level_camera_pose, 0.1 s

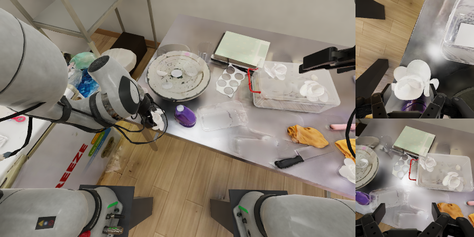R 347 306 281, 1 88 47, 100 0 -2, 90. L -120 638 318, 28 96 1, -5 0 100, 75. Camera 688, -2 90 44, 100 2 0
R587576320501588547600500498090 L470660330528596501495500600075

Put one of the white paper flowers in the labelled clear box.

L470661330528596501496500600072
